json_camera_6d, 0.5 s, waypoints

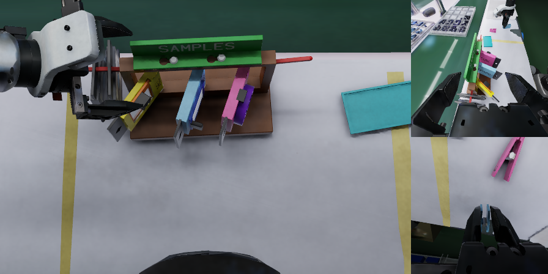R 371 48 799, 0 27 96, 96 -27 8, 15. L -85 -76 683, 81 -2 58, 16 97 -20, 82. Camera 847, -1 -22 -98
{"right": {"position": [0.371, 0.048, 0.799], "rotation": [-0.280, -0.924, 0.259, 0.960, -0.270, 0.076], "gripper": 0.015}, "left": {"position": [-0.085, -0.076, 0.683], "rotation": [0.557, -0.261, -0.788, 0.163, 0.965, -0.204], "gripper": 0.082}}

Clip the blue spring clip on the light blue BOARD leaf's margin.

{"right": {"position": [0.310, 0.043, 0.793], "rotation": [-0.640, -0.729, 0.244, 0.769, -0.611, 0.189], "gripper": 0.000}, "left": {"position": [-0.100, -0.061, 0.681], "rotation": [0.492, -0.259, -0.831, 0.182, 0.964, -0.193], "gripper": 0.082}}
